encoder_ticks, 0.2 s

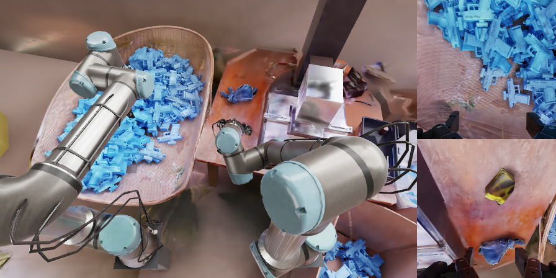R joints 113 -83 138 -186 -118 33, 461 -95 620, 72 -20 -67, 31 95 6, 59. L joints 76 -97 105 -101 -91 76, 466 322 734, 4 -3 -100, 100 1 4, 87. Camera -160 9 1461, 54 2 -84, -1 -100 -3
3339,1104,3617,-69,707,2419,59,2915,946,3247,900,1012,2910,87

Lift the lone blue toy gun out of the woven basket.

3342,1171,3689,-384,697,2259,55,2905,997,3266,838,1019,3163,87
